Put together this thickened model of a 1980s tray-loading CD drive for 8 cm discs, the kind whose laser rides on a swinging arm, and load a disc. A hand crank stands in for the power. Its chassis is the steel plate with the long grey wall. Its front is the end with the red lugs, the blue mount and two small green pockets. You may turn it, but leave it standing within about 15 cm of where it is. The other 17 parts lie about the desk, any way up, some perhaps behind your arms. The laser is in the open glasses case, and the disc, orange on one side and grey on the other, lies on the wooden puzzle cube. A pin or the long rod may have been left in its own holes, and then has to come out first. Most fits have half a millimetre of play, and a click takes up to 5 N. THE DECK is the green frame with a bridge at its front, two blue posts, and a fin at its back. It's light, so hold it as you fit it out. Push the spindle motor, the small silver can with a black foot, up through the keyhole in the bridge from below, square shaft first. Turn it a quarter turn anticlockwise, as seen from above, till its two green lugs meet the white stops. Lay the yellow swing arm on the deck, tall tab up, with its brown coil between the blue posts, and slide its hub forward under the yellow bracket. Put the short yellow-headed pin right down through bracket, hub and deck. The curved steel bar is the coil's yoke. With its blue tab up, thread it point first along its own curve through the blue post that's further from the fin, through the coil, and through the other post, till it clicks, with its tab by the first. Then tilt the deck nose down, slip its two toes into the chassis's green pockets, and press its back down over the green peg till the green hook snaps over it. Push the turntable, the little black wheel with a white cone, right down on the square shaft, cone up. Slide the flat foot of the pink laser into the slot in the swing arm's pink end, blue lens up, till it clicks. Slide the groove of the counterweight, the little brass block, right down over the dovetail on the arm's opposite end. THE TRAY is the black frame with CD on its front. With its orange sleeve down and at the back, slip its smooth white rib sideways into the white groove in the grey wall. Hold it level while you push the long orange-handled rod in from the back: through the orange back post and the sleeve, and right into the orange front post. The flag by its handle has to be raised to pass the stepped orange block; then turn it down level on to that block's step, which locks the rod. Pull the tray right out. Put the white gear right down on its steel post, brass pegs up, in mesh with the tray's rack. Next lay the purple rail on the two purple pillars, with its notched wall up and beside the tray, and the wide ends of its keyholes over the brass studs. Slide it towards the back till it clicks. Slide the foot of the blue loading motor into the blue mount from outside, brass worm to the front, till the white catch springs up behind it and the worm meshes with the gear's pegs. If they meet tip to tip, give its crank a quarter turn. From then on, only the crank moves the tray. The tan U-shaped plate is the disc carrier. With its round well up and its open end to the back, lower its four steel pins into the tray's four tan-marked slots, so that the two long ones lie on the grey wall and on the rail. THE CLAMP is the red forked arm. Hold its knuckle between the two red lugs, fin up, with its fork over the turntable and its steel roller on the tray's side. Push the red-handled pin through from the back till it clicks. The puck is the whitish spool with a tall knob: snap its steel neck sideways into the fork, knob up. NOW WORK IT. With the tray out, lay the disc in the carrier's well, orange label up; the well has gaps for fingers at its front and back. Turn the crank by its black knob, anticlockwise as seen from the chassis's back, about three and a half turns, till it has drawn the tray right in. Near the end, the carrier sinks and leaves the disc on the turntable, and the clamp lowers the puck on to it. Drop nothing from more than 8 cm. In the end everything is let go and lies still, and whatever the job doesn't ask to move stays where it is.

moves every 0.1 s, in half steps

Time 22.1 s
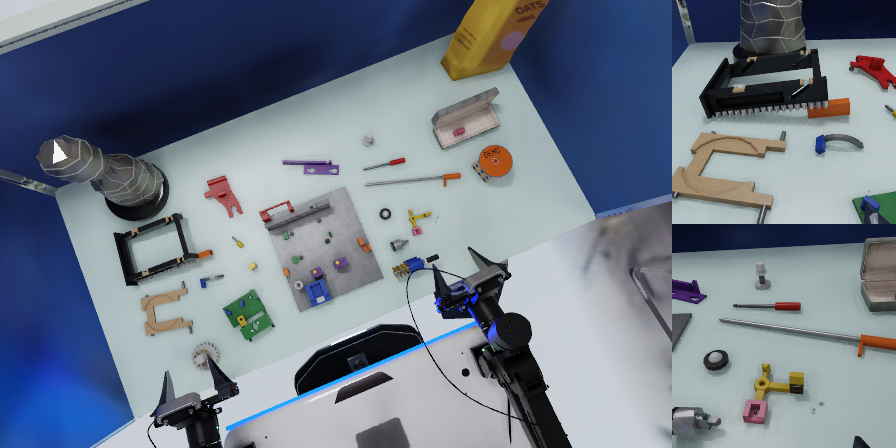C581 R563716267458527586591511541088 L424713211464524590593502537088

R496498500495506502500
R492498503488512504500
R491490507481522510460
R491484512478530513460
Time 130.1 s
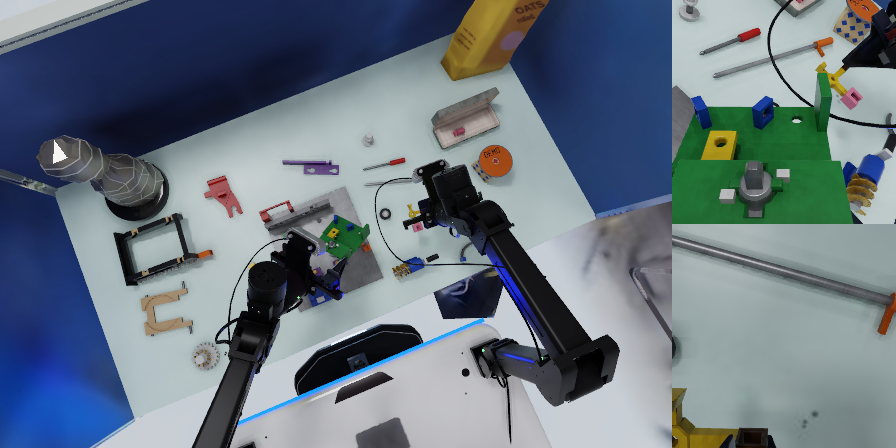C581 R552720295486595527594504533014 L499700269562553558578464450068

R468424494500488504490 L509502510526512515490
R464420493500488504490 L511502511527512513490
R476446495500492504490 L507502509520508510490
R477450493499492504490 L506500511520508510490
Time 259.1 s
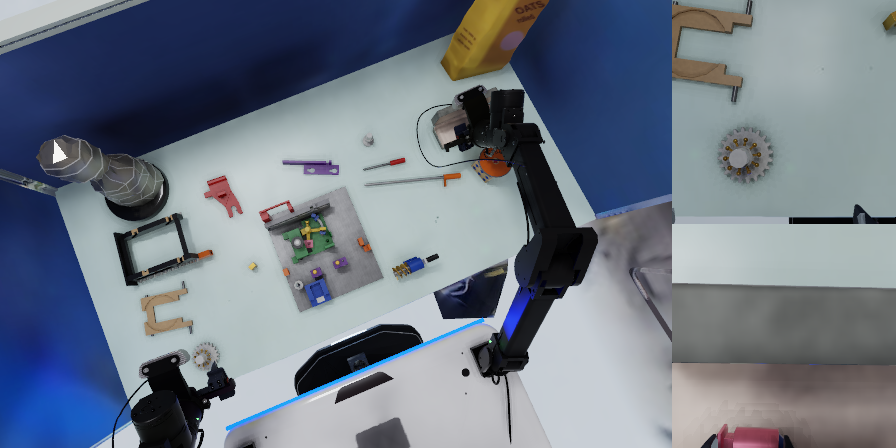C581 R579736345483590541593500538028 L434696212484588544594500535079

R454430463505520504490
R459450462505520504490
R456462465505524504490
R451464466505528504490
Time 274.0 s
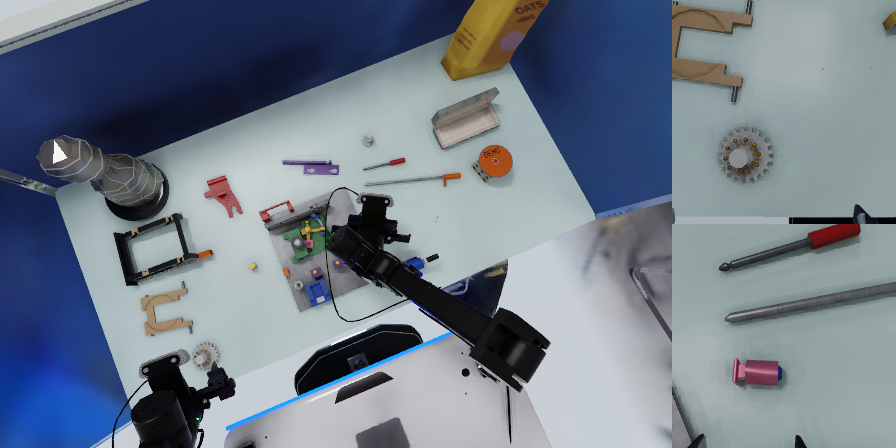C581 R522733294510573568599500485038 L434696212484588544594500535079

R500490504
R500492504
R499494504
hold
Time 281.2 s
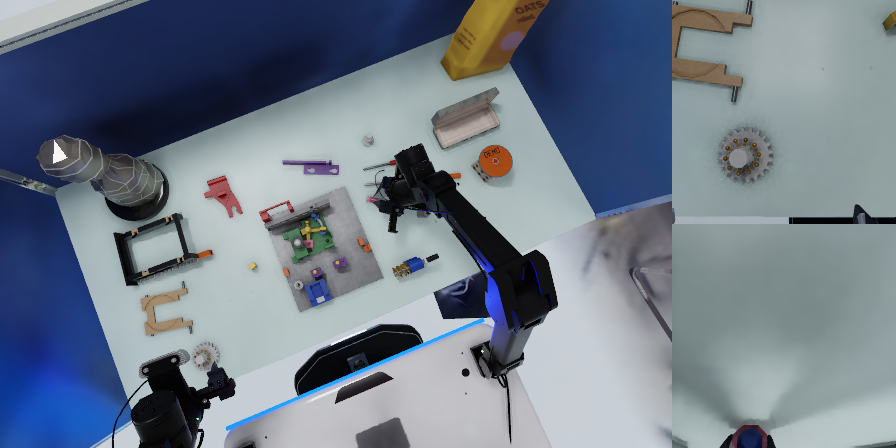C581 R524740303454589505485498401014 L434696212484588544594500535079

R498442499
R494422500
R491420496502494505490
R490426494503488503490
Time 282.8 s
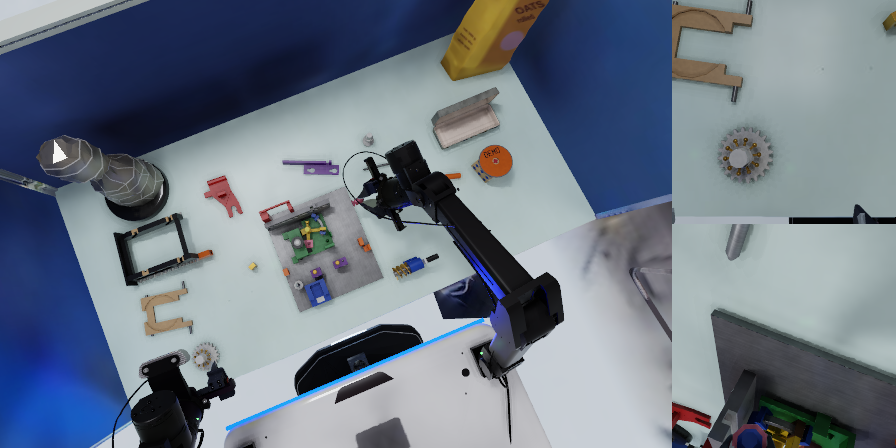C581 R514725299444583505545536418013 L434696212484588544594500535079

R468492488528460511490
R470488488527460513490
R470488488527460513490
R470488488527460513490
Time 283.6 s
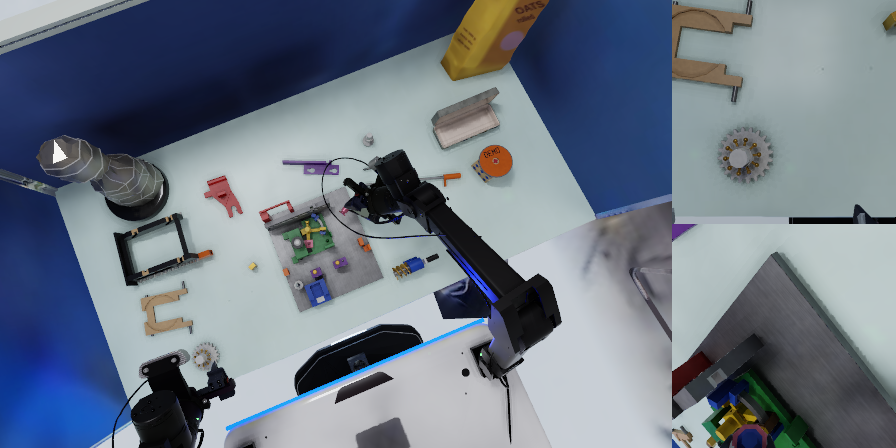C581 R507726295437577503570559461013 L434696212484588544594500535079

R472488485529460513490
R472488485531462514490
R470486484531462514490
R469486486531462514490
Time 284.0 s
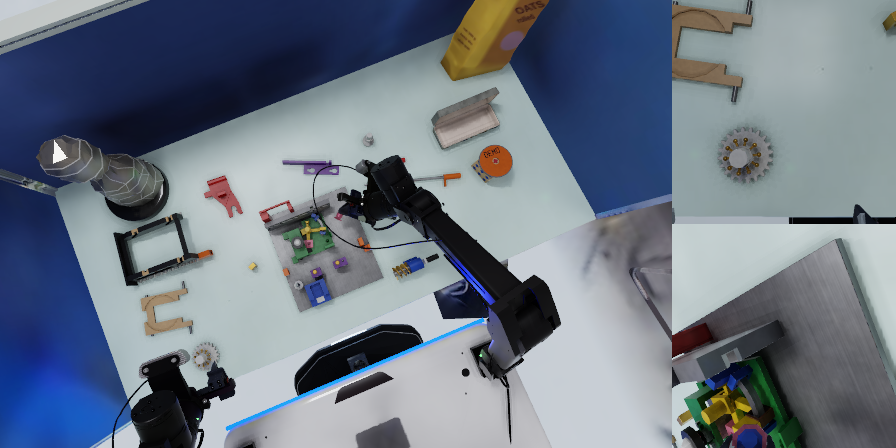C581 R504726293433575502573566484013 L434696212484588544594500535079

R472486485531460514490
R472486483532462512490
R472486483533462515490
R472486483533462515490
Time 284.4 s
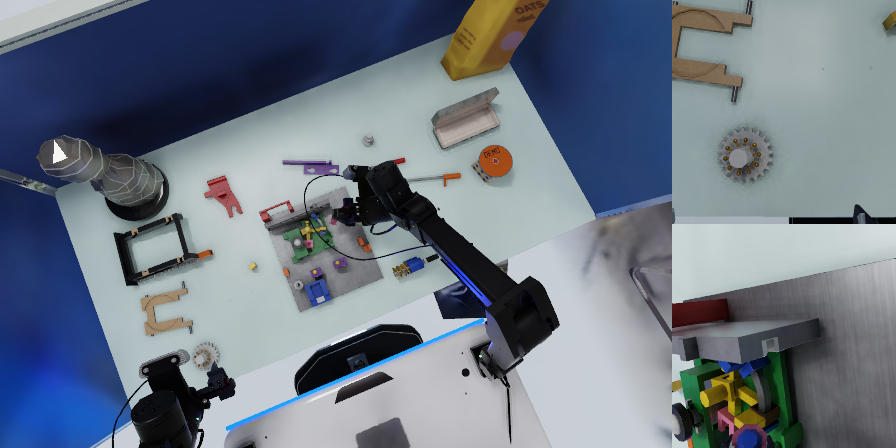C581 R500726290430571500570569515013 L434696212484588544594500535079

R475484482533462515490
R475484482533462515490
R474484479533462515490
R474484479533462515490
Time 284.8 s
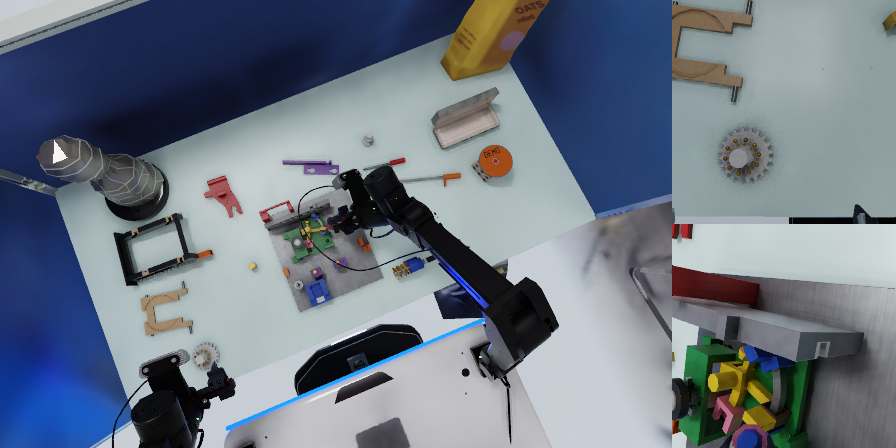C581 R497727287427568498562567541013 L434696212484588544594500535079

R474484479533464515490
R476482480532464517490
R476484480534464518490
R476482478534464518490
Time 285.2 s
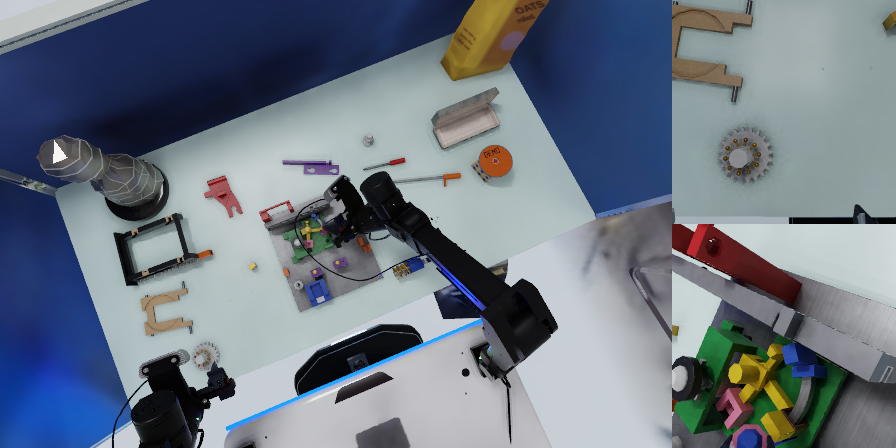C581 R494727284424565496548560564013 L434696212484588544594500535079

R476482478535464516490
R476482478535464516490
R477482476534464518490
R478482474534464518490
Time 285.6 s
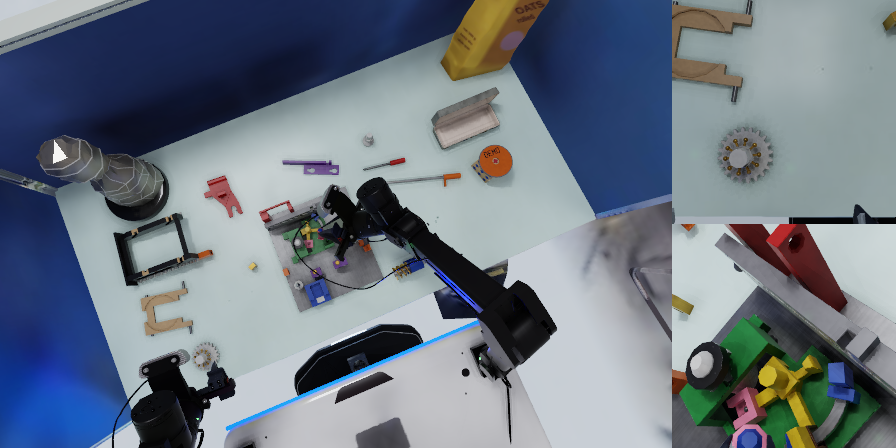C581 R492727281421562494531548582013 L434696212484588544594500535079

R480482475534464518490
R480482475536464518490
R480482475536466518490
R480482473536466518490
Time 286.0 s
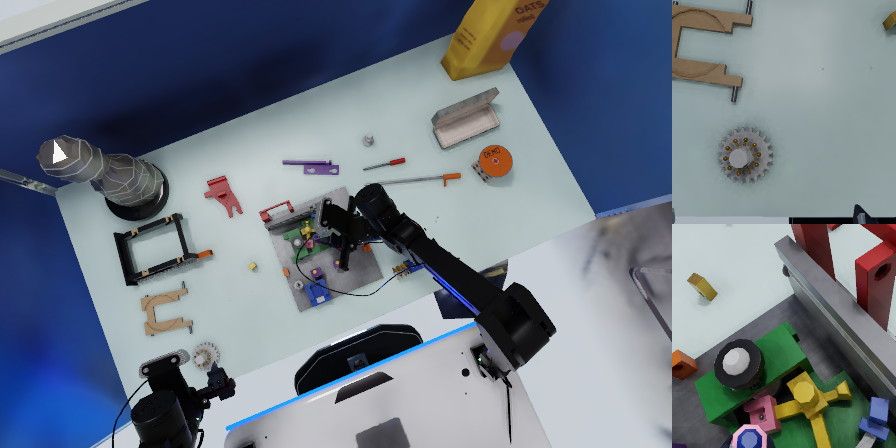C581 R490726277419558492512530594013 L434696212484588544594500535079

R480480473535466520490
R482482474533466519490
R486482482522476515490
R488484482520478514490
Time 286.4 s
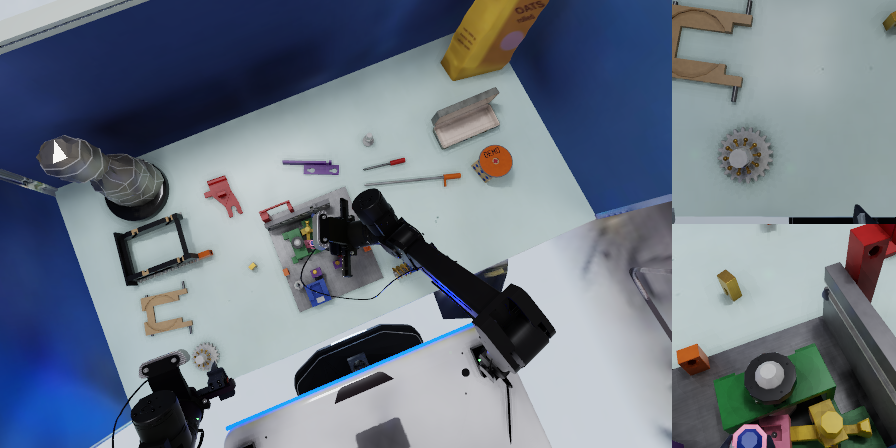C581 R488726275417555489497515599013 L434696212484588544594500535079

R488488480520478514490
R488488480518478514490
R489492483515482512490
R491500486509486510490
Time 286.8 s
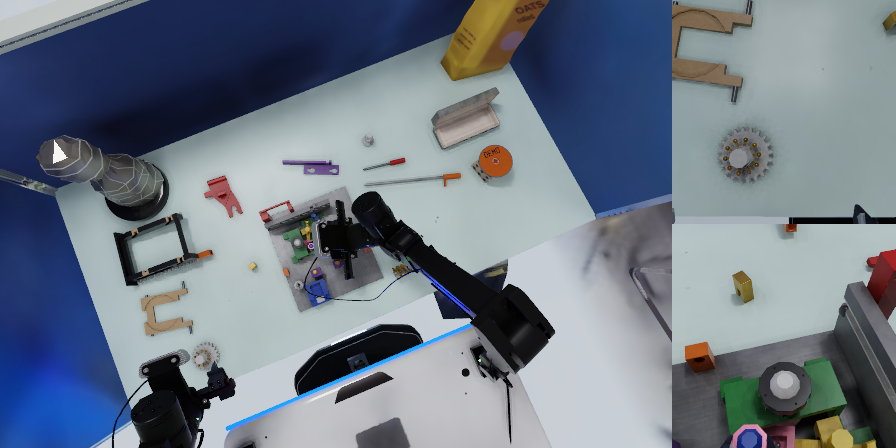C581 R487726273416553488488504599013 L434696212484588544594500535079

R492504486507488509490
R494500489505490508490
R493494491502492507490
R493492491499494508490
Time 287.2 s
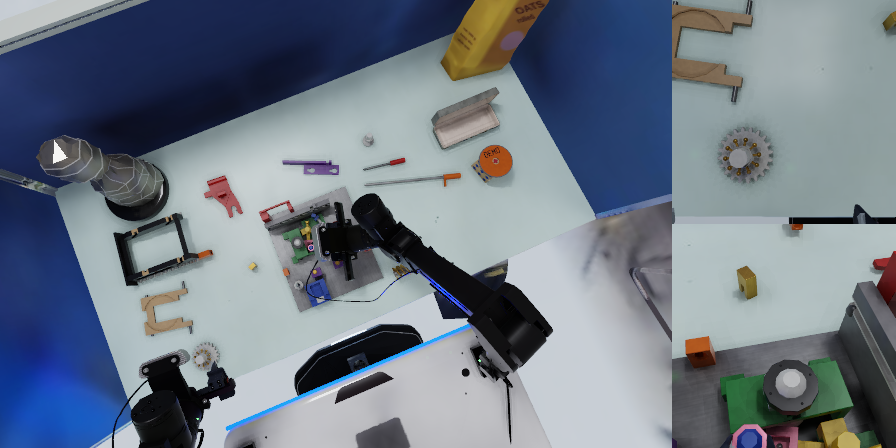C581 R487728273416553487486501599013 L434696212484588544594500535079

R493492491499494508490
R495492492500494506490
R495492492498494506490
R496494494499496504490
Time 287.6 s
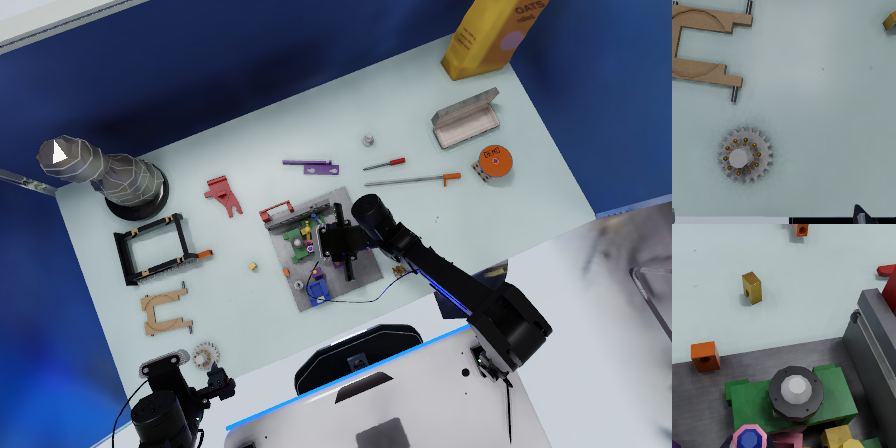C581 R486727272415551486484501599013 L434696212484588544594500535079

R497496497
R498496499
hold
hold
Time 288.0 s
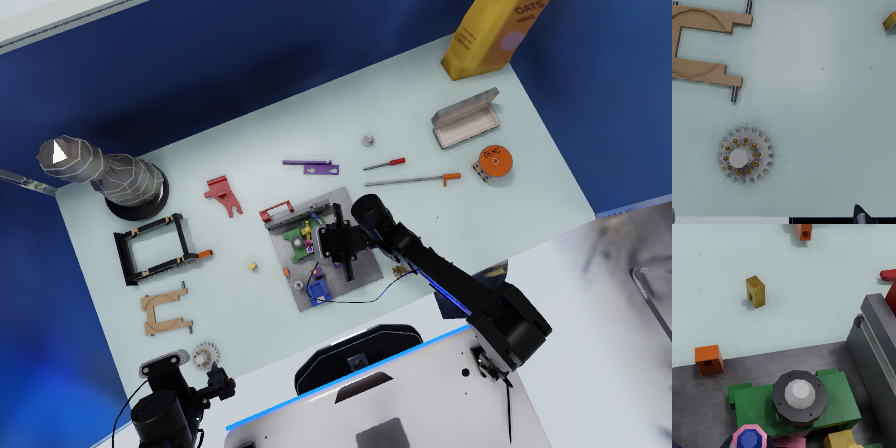C581 R486727271415551485483501599013 L434696212484588544594500535079

hold
R497508501
R497516501499504502490
R498520499
R500514500
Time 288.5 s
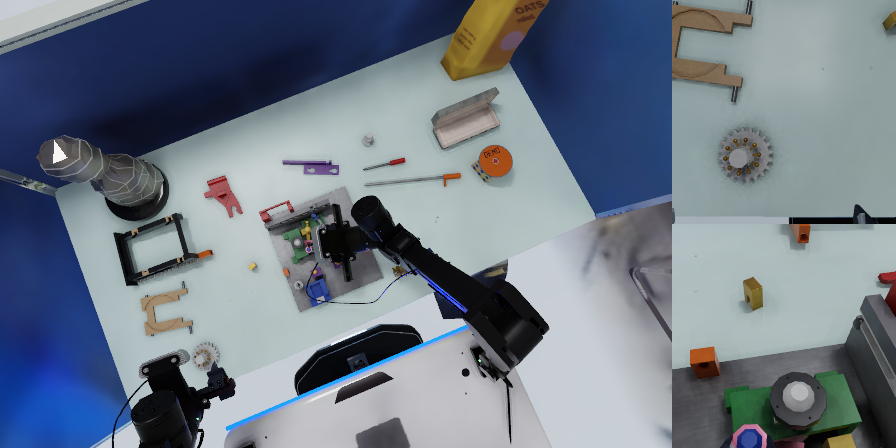C581 R485728272414549486484499599013 L434696212484588544594500535079

R502518501
R503524499500506496490
R504528500498506495490
R506534500498506493490
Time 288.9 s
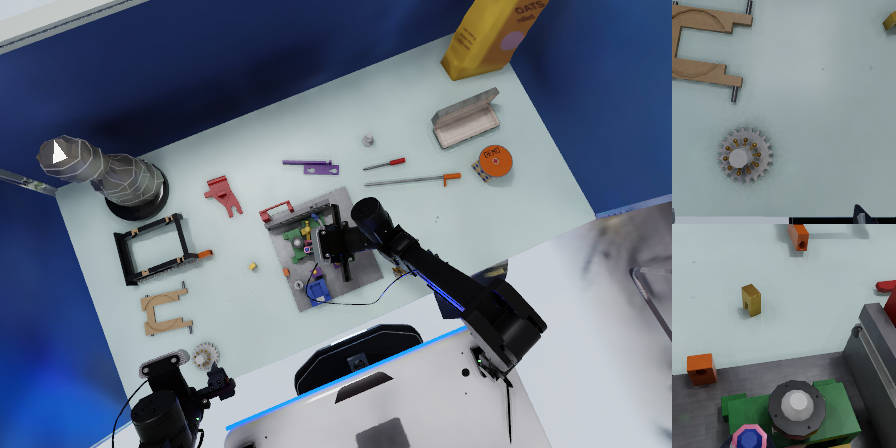C581 R484728271412546486483498599013 L434696212484588544594500535079

R508532501497506492490
R510532502495506490490
R510532502496508488490
R511532500496508488490
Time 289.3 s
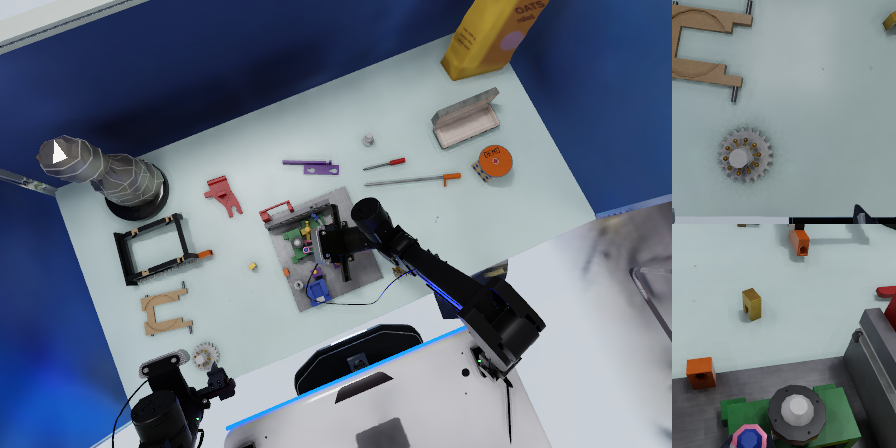C581 R484728271412545486483497598013 L434696212484588544594500535079

R512532502496508488490
R512532502496508488490
R512532502496508488490
R513532501496508488490
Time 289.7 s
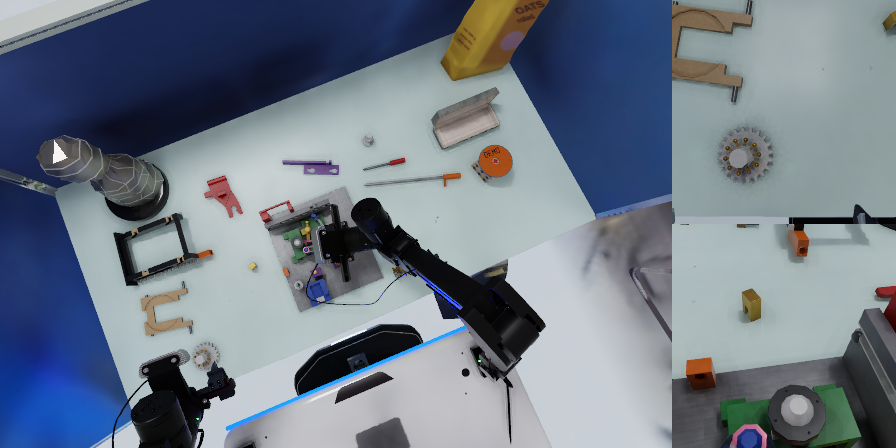C581 R484728271412545486483497599013 L434696212484588544594500535079

R510532506496508488490
R510530513496506488490
R508530518496506488490
R510530519497508486490
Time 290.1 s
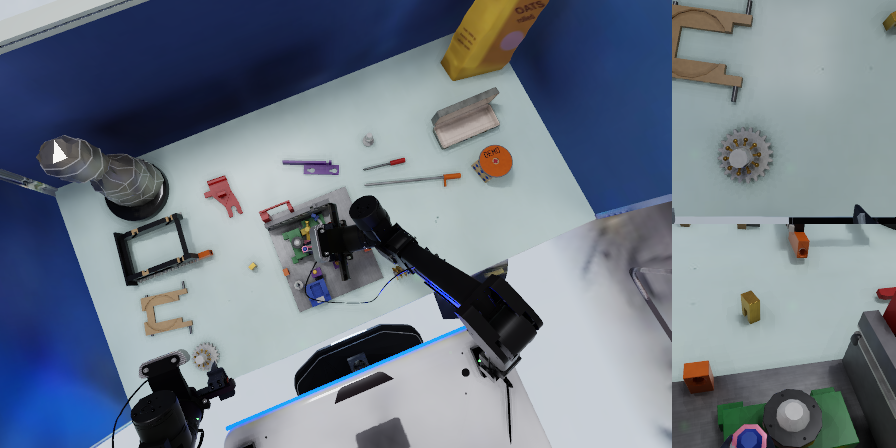C581 R483728272412545484482499598013 L434696212484588544594500535079

R512532518499508487490
R513530516501510487490
R513530516501510487490
R513530516501510487490
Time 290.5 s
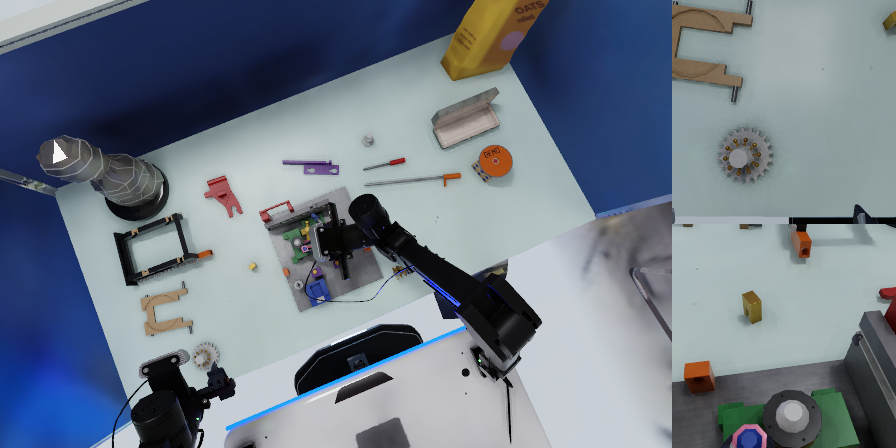C581 R483728272412545483481500598013 L434696212484588544594500535079

R513530516501510487490
R513530516501510487490
R513530516501510487490
R513532516501512487490
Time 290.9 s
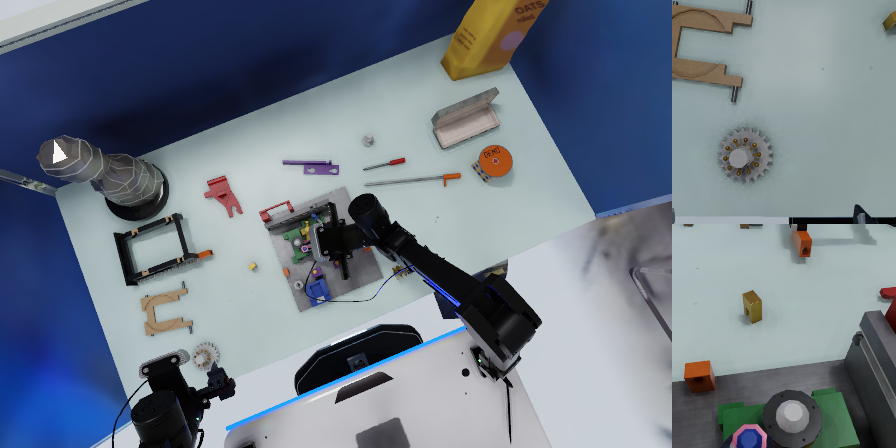C581 R483728272412545483481500598013 L434696212484588544594500535079

R511528511500512489490
R510526506502512488490
R510526502501512487490
R511526504501510487490
